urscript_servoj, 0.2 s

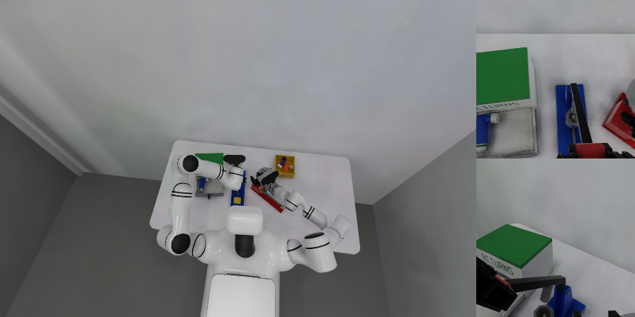R joints 25 96 -129 -103 18 40 31, 438 -44 162, 65 47 -59, 58 -81 0, 35. L joints -110 -77 -5 -95 -87 53 79, 382 50 211, 38 0 -93, -1 -100 0, 32. Camera -170 18 1379, 51 3 -86, 6 -100 0
servoj([0.4356, 1.6679, -2.2524, -1.7948, 0.3126, 0.6975, 0.5451]) # right
rq_move(114) # right
servoj([-1.9278, -1.3389, -0.0817, -1.6600, -1.5260, 0.9183, 1.3852]) # left
rq_move(127) # left

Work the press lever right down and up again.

rq_move(112) # right
servoj([-1.9494, -1.3012, -0.0885, -1.5791, -1.5339, 0.9334, 1.4695]) # left
rq_move(145) # left
